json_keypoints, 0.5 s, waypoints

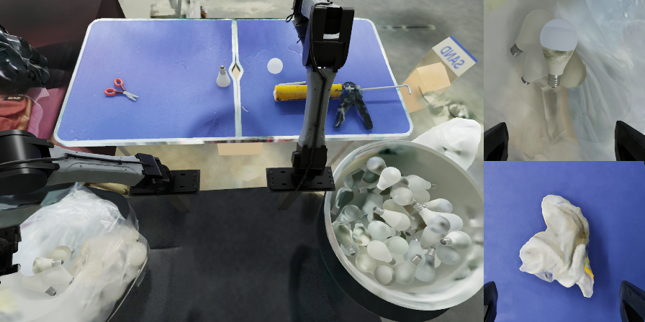R 457 -330 269, -2 -54 -84, -100 -1 3, 86. L -193 610 202, -6 22 -97, 96 27 0, 73. Camera -256 1 938, 41 -4 -91, -4 -100 2
{"right": {"points": [460.0, -265.1, 370.3, 510.1, -329.2, 267.4, 404.5, -330.3, 271.0]}, "left": {"points": [-186.5, 583.9, 318.5, -148.5, 622.8, 201.8, -238.2, 597.5, 201.4]}}

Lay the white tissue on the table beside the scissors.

{"right": {"points": [461.6, -293.4, 321.4, 513.4, -357.9, 219.5, 407.2, -358.8, 221.4]}, "left": {"points": [-186.6, 582.7, 317.3, -148.2, 621.3, 200.6, -238.3, 595.6, 200.0]}}
